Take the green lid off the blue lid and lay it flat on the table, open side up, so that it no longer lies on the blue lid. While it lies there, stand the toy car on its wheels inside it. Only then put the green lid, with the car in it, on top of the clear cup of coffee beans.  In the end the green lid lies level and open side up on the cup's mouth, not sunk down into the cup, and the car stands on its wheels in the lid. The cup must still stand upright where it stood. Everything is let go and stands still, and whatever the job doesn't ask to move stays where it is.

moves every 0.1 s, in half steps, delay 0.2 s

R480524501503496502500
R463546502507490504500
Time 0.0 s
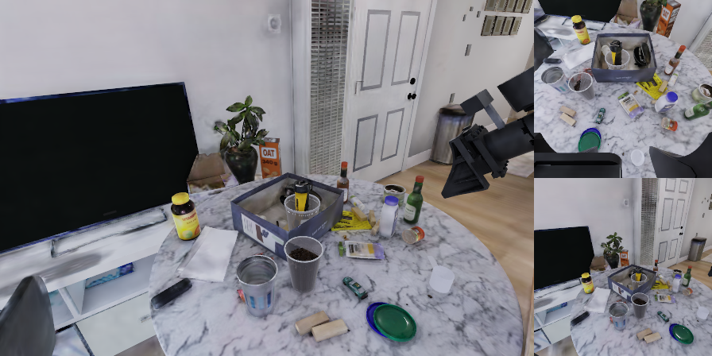C525 R592566369446565554571501570074

R466550501505492503500
R468572491499490497500
R466578490499490497500
R461596486498488496500
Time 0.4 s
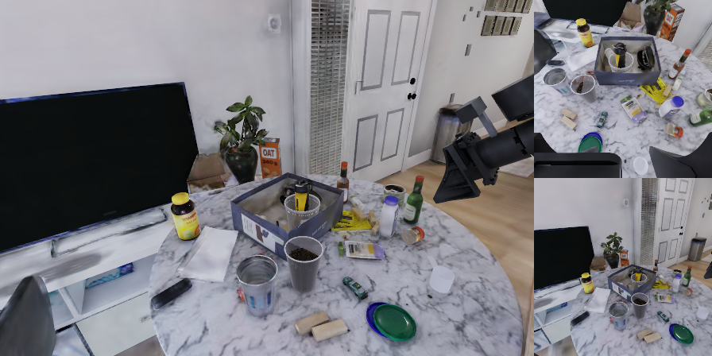C525 R587570369443562554569501572074

R461610483496486492500
R459614485494486491500
R459610485496486492500
R461610483497486493460
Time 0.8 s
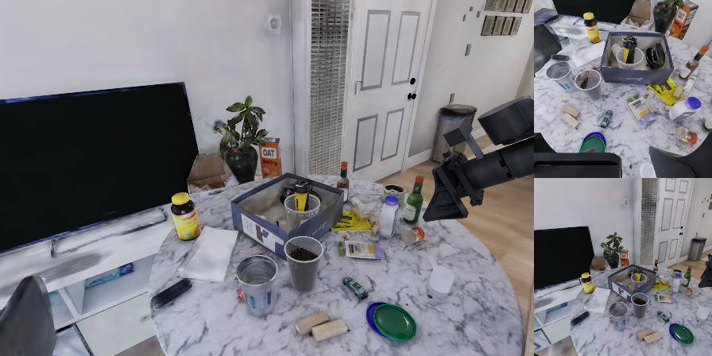C525 R582580367440562551565501576074

R461608483498484492460
R462608482498484492462
R462608482498484492483
R466610480497484493500
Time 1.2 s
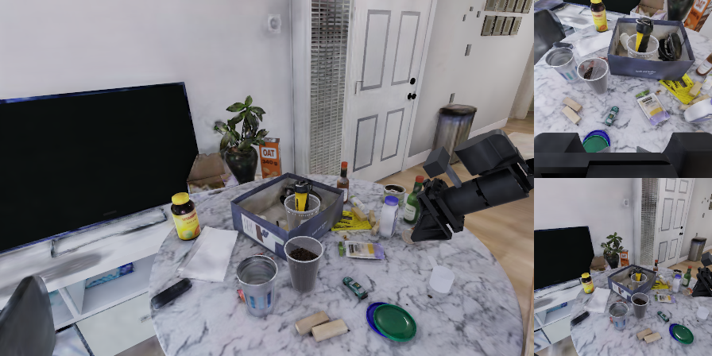C525 R576594365439564546560500580027

R467610478497484493500
R469610477499486494500
R469608477499486497500
R474600478499486497500
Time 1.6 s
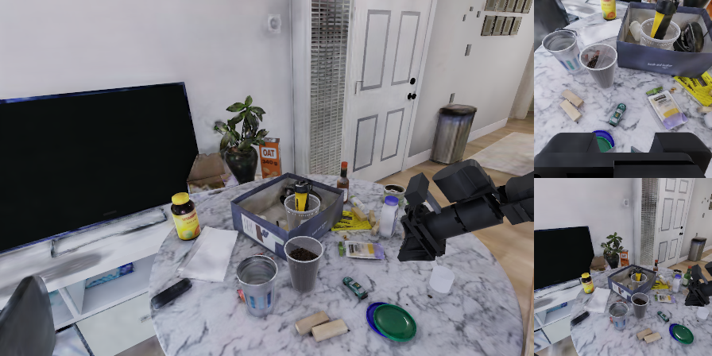C525 R570608364438566542555500583021

R482578483499490497500
R495568482498492496500
R504562479497494493500
R515568474495494489500
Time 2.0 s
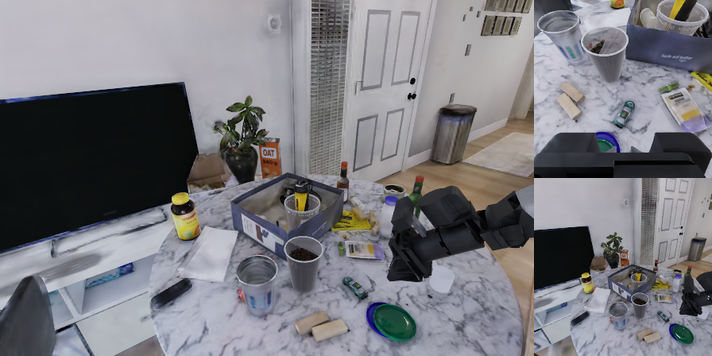C525 R565619362436566539552500585021

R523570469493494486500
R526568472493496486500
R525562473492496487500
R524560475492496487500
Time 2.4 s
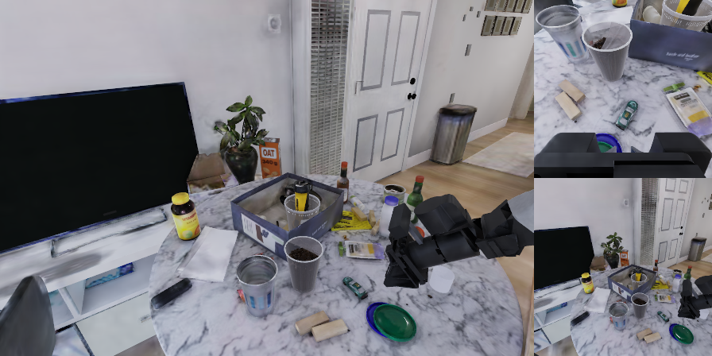C525 R565624362436566538551500586021

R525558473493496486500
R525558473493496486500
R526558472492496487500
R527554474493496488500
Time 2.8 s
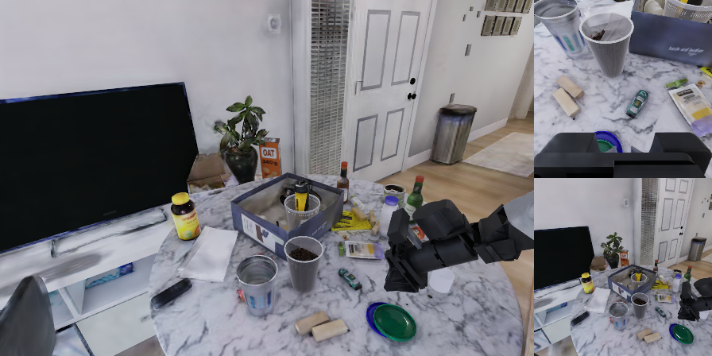C525 R565626361437567538551500586021

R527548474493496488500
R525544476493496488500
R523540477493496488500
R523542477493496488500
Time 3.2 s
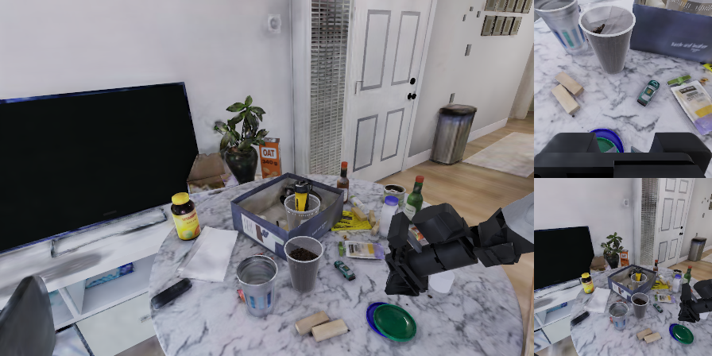C525 R565628361437568537551500586021

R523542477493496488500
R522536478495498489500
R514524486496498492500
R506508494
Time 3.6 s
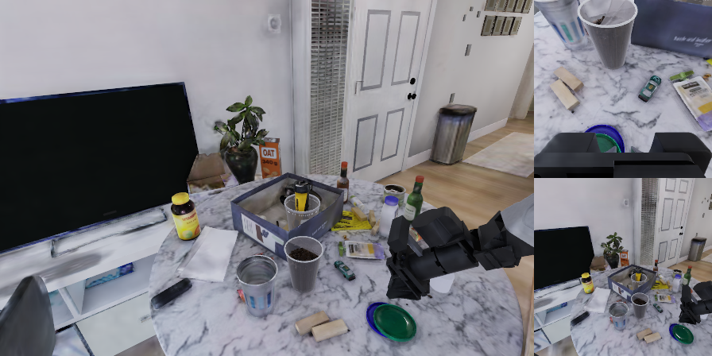C525 R567631359439570536550500587021

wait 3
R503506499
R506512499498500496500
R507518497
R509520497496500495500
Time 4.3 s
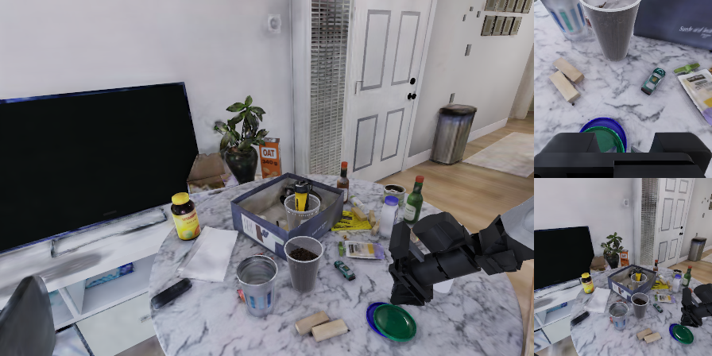C525 R568634358440572534549500587021

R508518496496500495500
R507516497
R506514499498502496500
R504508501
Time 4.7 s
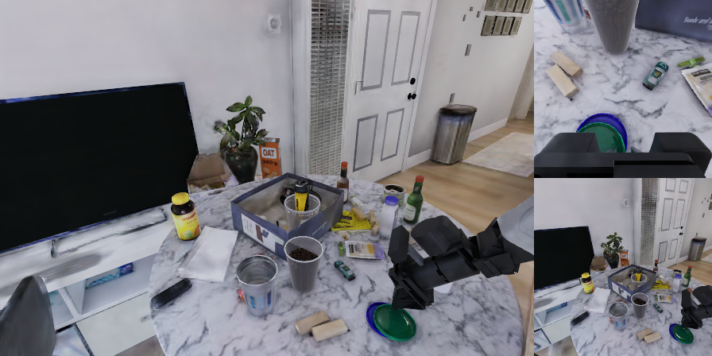C525 R569636357442574533549500587021

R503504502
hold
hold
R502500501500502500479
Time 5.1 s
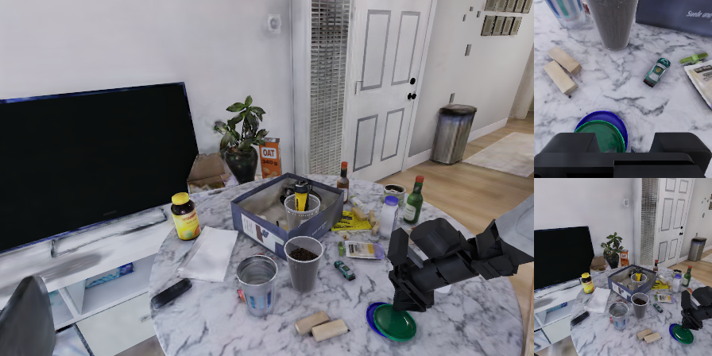C525 R570638357443575532549500587021

R502500501500502500479
R502500501500502500493
hold
hold
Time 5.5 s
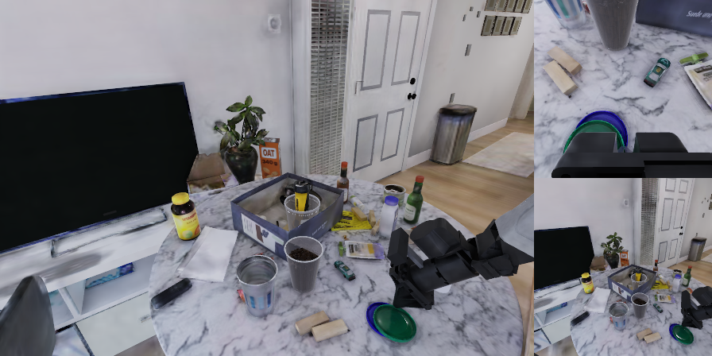C525 R570638357443575532549500587000

hold
R501478503
R501454506
R503440531
R502428559
R492432567504498505500
R494448575504496505500
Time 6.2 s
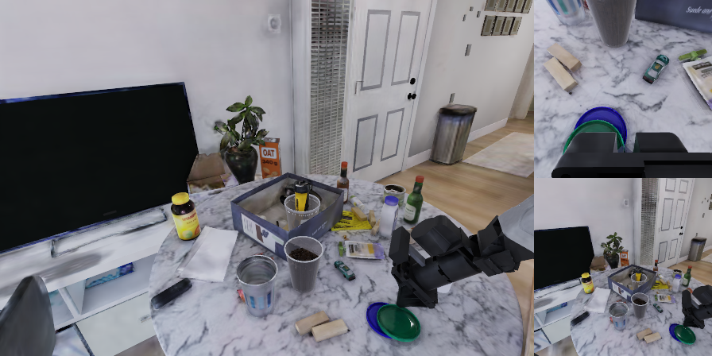C525 R571636357445577532550500587000

R497468573502492504500
R499480581501492503500
R500490562502492501500
R497504558502492501500
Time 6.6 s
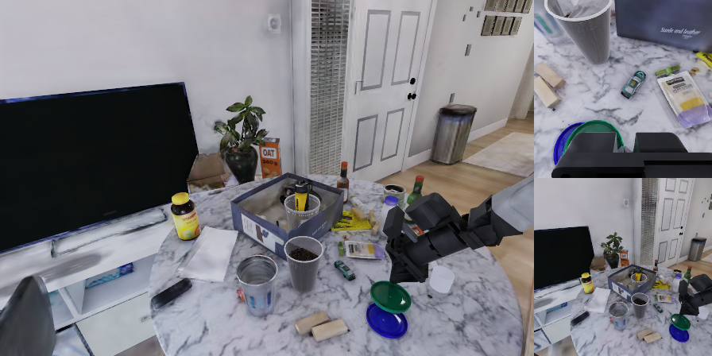C525 R571629372443575534552500586000

R494508556502490501500
R487508563504492505500
R489498557504494505500
R489500546506494506500
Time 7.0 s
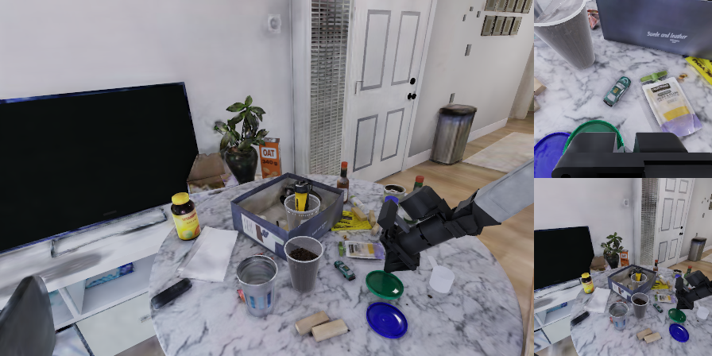C525 R572632379443575533551500586000

R485500538506494506500
R486504536506494506500
R486502539507496507500
R482492538509496508500
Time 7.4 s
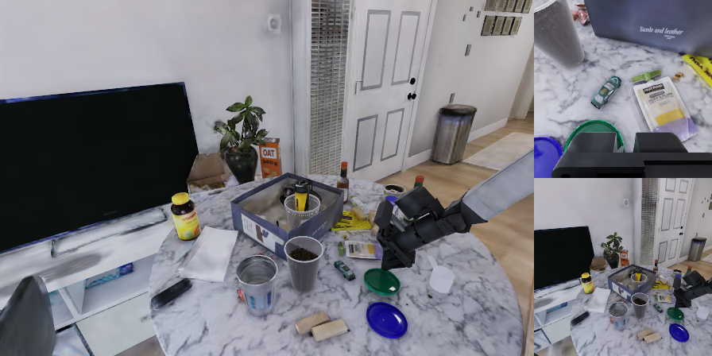C525 R573636384443576532550501587000

R480488534509496508500
R480486530507496507500
R482490527508496506500
R487494523507498504500
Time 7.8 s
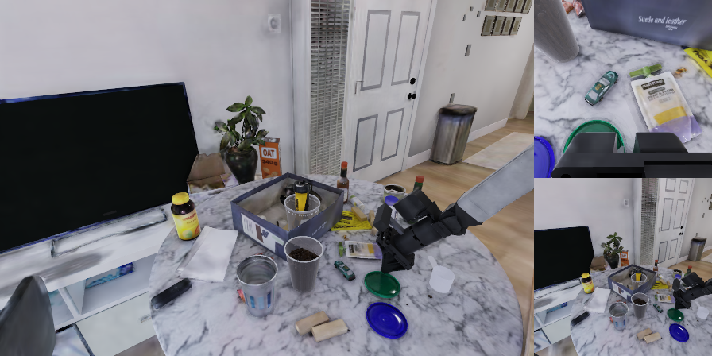C525 R574639385444577530550502587000

R488498521505498503500
R491496521
R492496519
R493496517
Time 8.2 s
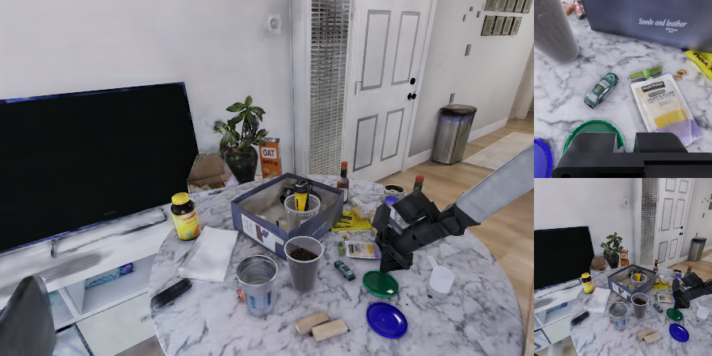C525 R573639385443576531549501587000

R493496517
R493496517
R496498514
R497498508
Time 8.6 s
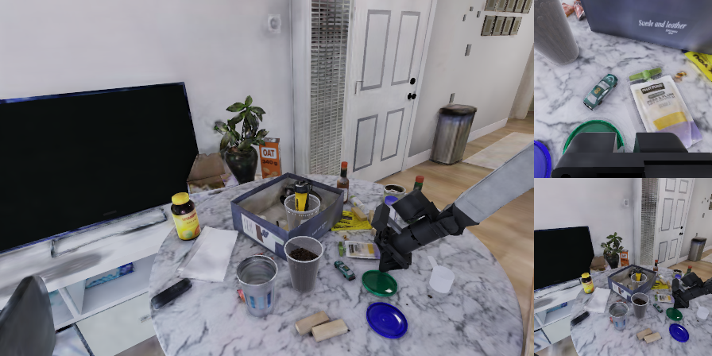C525 R573639386443576531549501587000

R498498506
R498498503
R498498503
hold
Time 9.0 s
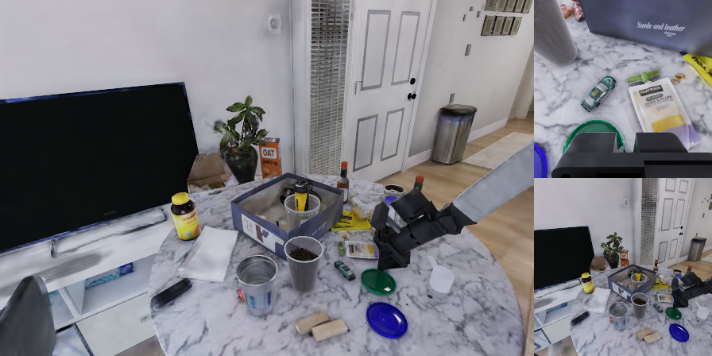C525 R573639387442576531548501588000

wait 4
R499498502500500500518
R499498502500500500518
R500498500500500500515
hold
hold
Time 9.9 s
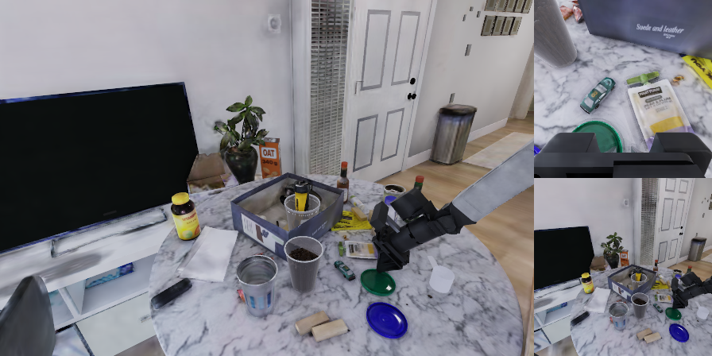C525 R572639388442575531548501588020

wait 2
R501474498500504500500
R498450499498508499500
R488432499495524497500
R477410502492538494500
R457410503493550493529
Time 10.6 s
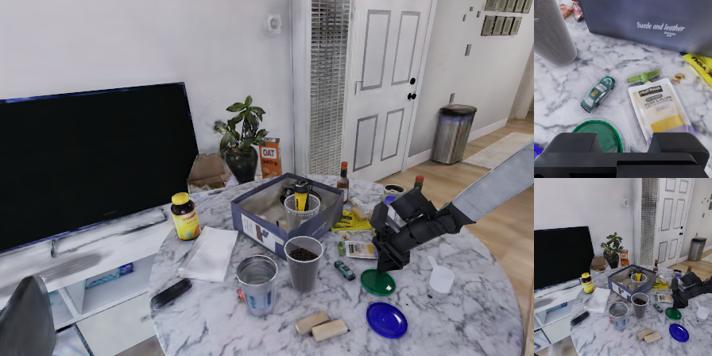C525 R573639388443576531549501587019

R447426494489554491529
R449458483486558486517
R457490478481562482500
R468528479478562478500
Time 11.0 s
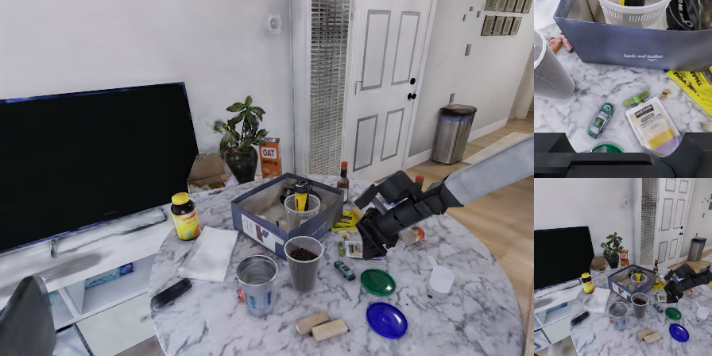C525 R562625391450576540565502576049

R486552474475558476500
R502552472479550477500
R508544477484540480500
R505532482488532485500
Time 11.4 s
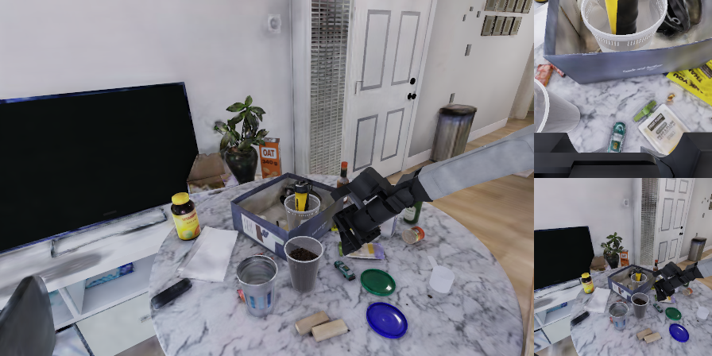C525 R551625391463581546581504558049

R501528484493524488500
R501526484494520491500
R502524482494516491500
R498524484494514491500
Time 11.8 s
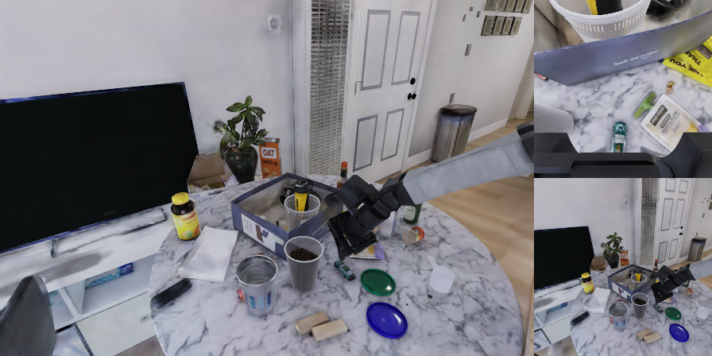C525 R550630390474584547589503546049

R496522485496514492500
R496520485497512491500
R501516484497510491500
R504512483497506493500
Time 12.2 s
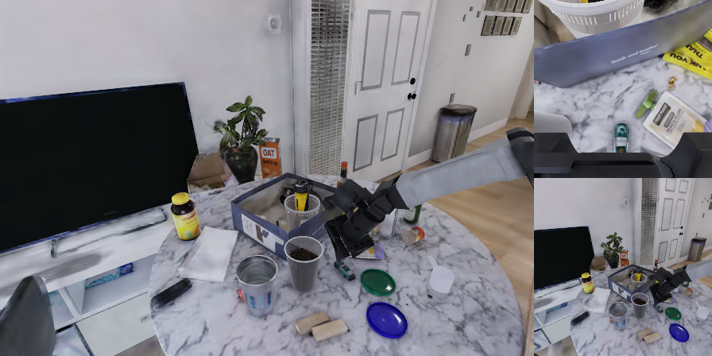C525 R549632390476585546591503542049

R508508484497506493500
R509508487497504493500
R509508487497504493500
R507508486499504494500
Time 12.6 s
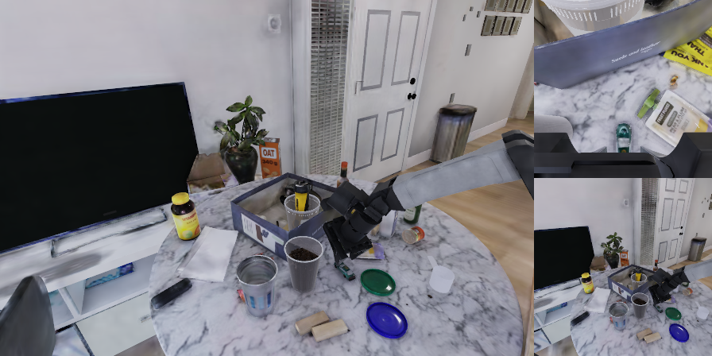C525 R548633390478586546592502540049

R506508487499502494500
R502506489
R504506493
R504504498
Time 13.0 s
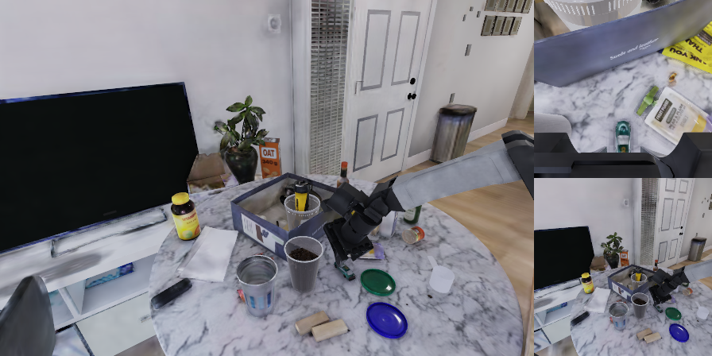C525 R549633388480586546592501539049

R503504502
hold
hold
R498510506500498500500
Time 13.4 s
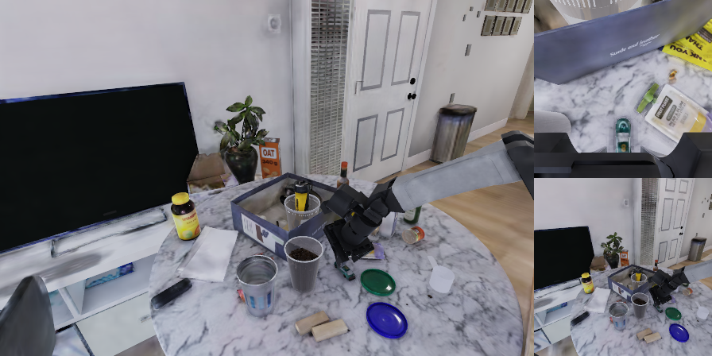C525 R549633388481587546592500539049

R495516511502494501500
R493520514502492501500
R488516518502490504500
R483504518504490508500
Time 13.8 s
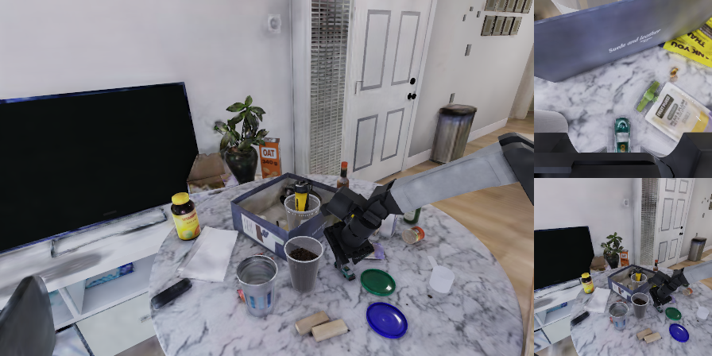C525 R550636387482587545592499539049

R481500518503492509500
R481498518503494509500
R484506513502494508500
R486508514502494508500
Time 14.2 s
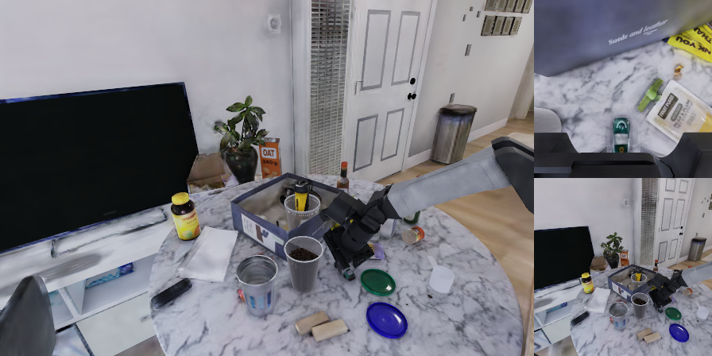C525 R550639387483588544591497541049

R484502513503496509500
R484496513503496509500
R484494513503496509500
R487496513502496508500
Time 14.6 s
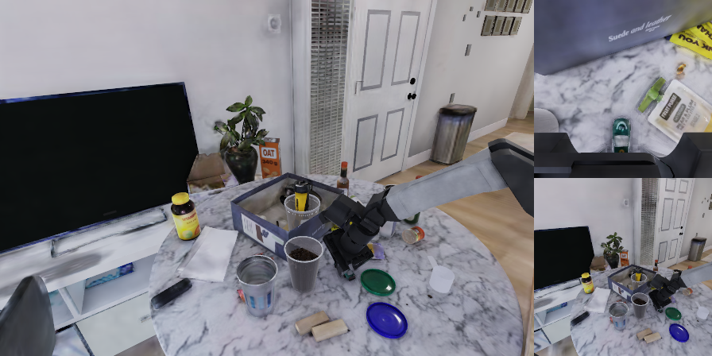C525 R550640387483588544591497541049

R487496513502496508500
R489496509500496507500
R493498507501496506500
R496500502
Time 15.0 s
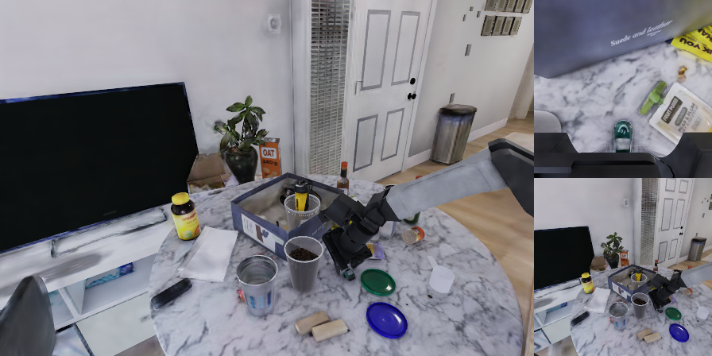C525 R549640388481587545591498542049

hold
R502502497
R506502494
R506504494
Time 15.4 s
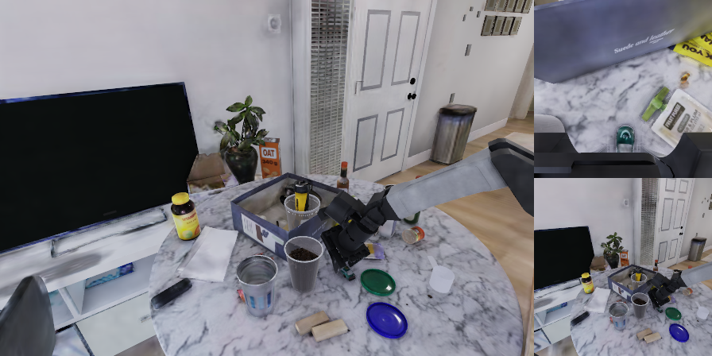C525 R547639390478586545590500543049

R506502494
R504500498
hold
hold
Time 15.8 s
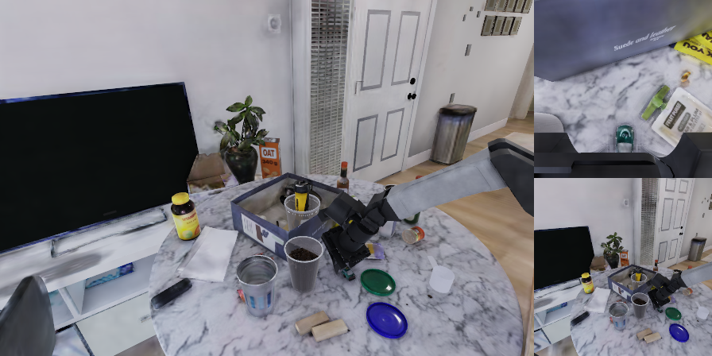C525 R548640389478587545590500543048

hold
R501498498500502500460
R501498498500500500460
R501498498498500499467
R503498499498502499478
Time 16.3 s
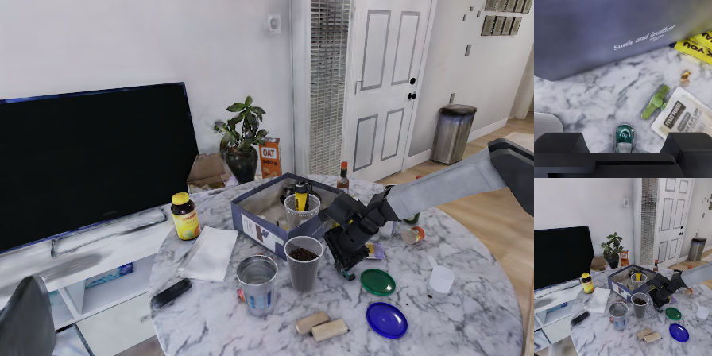C525 R548640389478587545590500543028

R501498498498502499478
R501498498498500499478
R503478499
R503458499
R507432497502490501490
R507406497503478502490
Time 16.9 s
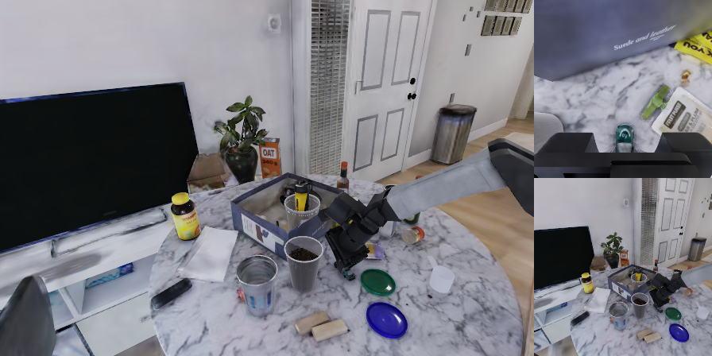C525 R548640389479587545590500543023

R525400488507466507490
R544408481509458511490
R558448474508454510490
R544478481509456511490
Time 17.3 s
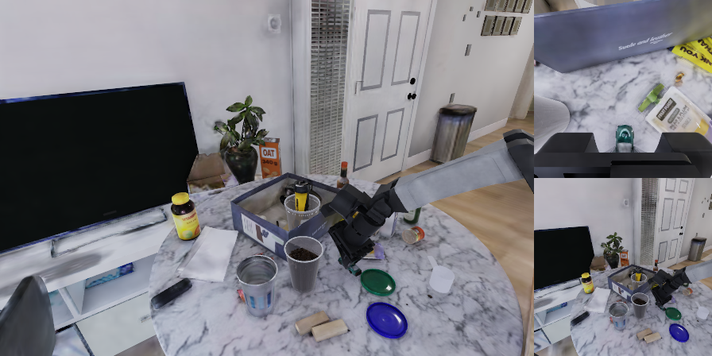C525 R553633386476588541586499552023

R524492489511460512490
R506496494510468514490
R493486503510476514490
R485478512511482517490
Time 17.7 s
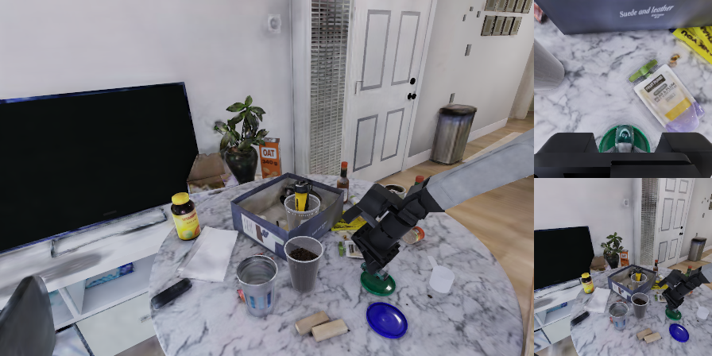C525 R566634379472590534575498566023

R486474514512488515490
R487474513512490515490
R487476513510492514490
R488478511508492513490
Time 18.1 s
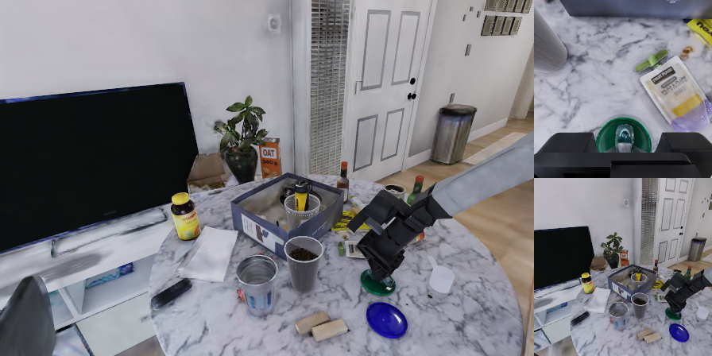C525 R568637377469590531570499572023

R488476514509492511490
R489478512509492511490
R488476514509494511490
R486472514509496511490
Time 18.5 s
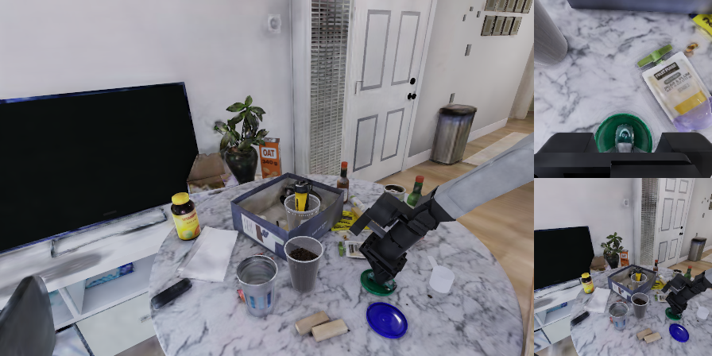C525 R569639376468590530567499574023

R486472514509498511490
R486472514509498511490
R486472514509498511490
R485472516508498510490
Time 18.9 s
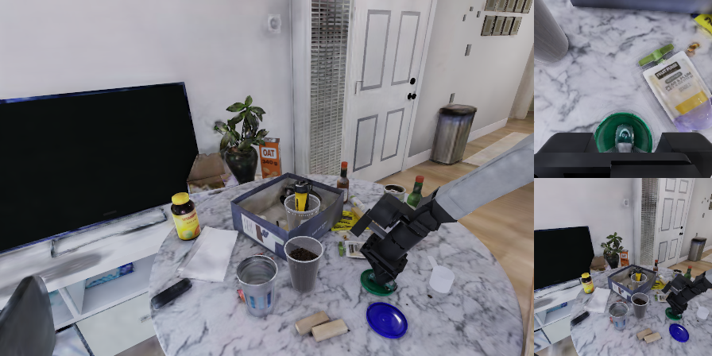C525 R570639376468590530567499574023

R485472516508498510490
R487480513506498509490
R490488508504500505490
R496496502
